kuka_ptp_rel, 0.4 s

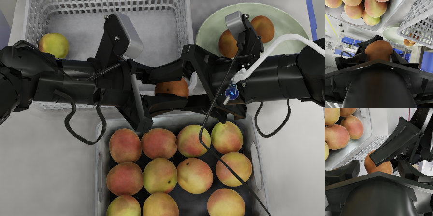R joints 19 99 -67 70 48 -8, 337 -2 153, 20 82 -53, 12 51 85, 67. L joints -20 99 -65 -75 49 88, 337 3 154, 20 -85 -48, 90 35 -24, 41. Camera 3 1 726, 47 2 -88, 1 -100 -2

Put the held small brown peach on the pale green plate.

R: PTP_REL {A1 0.03, A2 -0.08, A3 -0.11, A4 -0.33, A5 0.01, A6 0.19}
R: GRIP(51.3)
L: GRIP(37.0)
